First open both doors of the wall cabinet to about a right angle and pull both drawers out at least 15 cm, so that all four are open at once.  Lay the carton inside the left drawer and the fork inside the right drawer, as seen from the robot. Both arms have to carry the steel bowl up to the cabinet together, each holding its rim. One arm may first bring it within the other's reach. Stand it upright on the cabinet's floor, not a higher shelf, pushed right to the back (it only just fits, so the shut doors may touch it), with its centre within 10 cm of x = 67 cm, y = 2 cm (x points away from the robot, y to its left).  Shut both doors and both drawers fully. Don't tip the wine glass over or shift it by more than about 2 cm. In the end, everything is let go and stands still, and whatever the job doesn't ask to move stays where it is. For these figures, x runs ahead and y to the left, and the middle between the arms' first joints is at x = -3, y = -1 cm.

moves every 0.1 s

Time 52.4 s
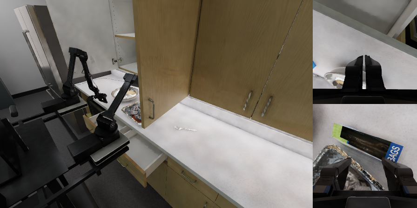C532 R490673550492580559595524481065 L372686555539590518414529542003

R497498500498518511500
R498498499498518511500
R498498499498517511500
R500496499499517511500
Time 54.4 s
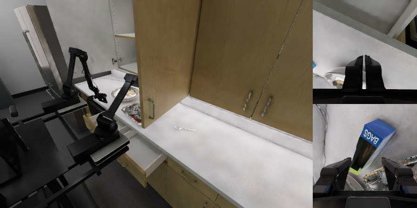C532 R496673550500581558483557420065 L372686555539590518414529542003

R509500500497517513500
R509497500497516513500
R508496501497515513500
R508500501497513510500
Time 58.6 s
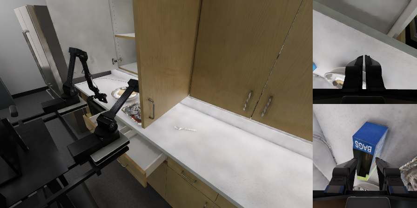C532 R500679554498583555446545429038 L372686555539590518414529542003

R498487503
R499487503
R498487503
R498487503
R497489503
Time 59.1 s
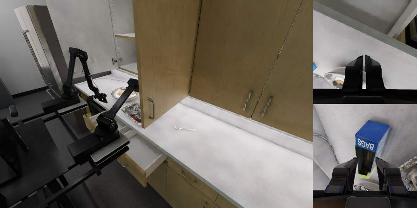C532 R501677554498583556446546430038 L372686555539590518414529542003

R497494502
R498498501
hold
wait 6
R498500501500501501493
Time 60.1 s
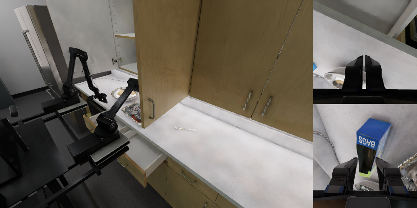C532 R500676555498583556445546430036 L372686555539590518414529542003

R495499501500501502493
R490499503500501504500
R486499505499502507500
R487500504499502507500
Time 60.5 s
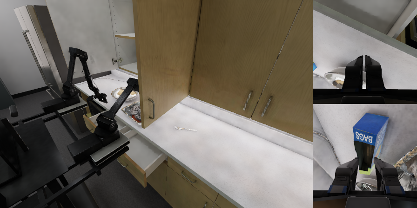C532 R497675555495583556441543431031 L372686555539590518414529542003

R491499505500501505500
R496501503
R500502502
R500506501
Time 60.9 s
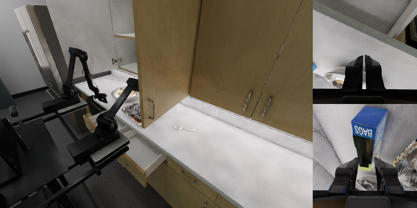C532 R495674556493583556440541432031 L372686555539590518414529542003

R500509500
R500515500
R500521500
R500528499
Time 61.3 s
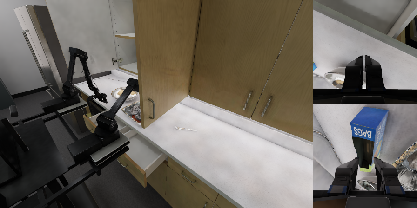C532 R495676557493582556439541432031 L372686555539590518414529542003

R500530499
R500530499
R500528499
R500522499
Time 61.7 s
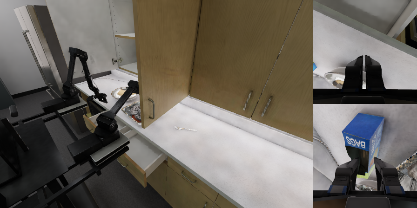C532 R495682557493582556439541432031 L372686555539590518414529542003

R500518499
R500515499
R500513499
R500511499
